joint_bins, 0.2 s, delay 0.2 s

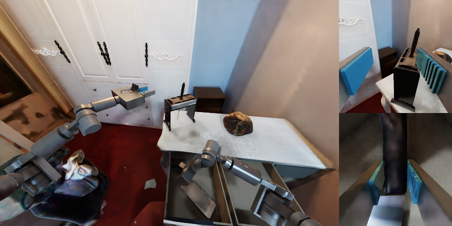R joints 138 -88 25 74 -141 78 11, 335 -84 -114, 20 23 -95, 76 -65 0, 26. L joints -132 -69 139 -105 -22 32 -24, 583 111 319, 71 -70 -9, -70 -71 0, 55. Torso joints 46. Base. Camera 58 1 593, 77 0 -63, 0 -100 0

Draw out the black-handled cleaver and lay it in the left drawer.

128 128 128 129 128 128 128 141 128 128 128 128 128 128 128 191 128 128 128 128
